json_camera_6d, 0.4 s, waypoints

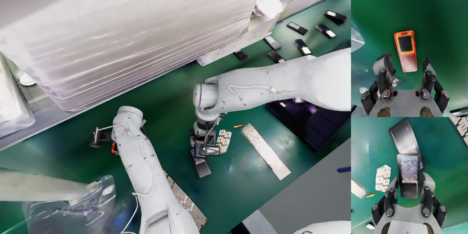R 104 109 725, -3 72 69, -100 -6 2, 56. L -213 119 742, -28 38 88, 12 -90 42, 73. Camera 768, 1 -42 -91
{"right": {"position": [0.104, 0.109, 0.725], "rotation": [-0.054, 0.687, -0.724, -0.998, -0.056, 0.021], "gripper": 0.056}, "left": {"position": [-0.213, 0.119, 0.742], "rotation": [-0.952, -0.221, -0.212, 0.116, -0.900, 0.421], "gripper": 0.073}}

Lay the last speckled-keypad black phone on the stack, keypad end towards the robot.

{"right": {"position": [0.098, 0.132, 0.715], "rotation": [0.142, 0.678, -0.721, -0.988, 0.135, -0.068], "gripper": 0.015}, "left": {"position": [-0.213, 0.120, 0.743], "rotation": [-0.950, -0.227, -0.214, 0.119, -0.898, 0.423], "gripper": 0.073}}
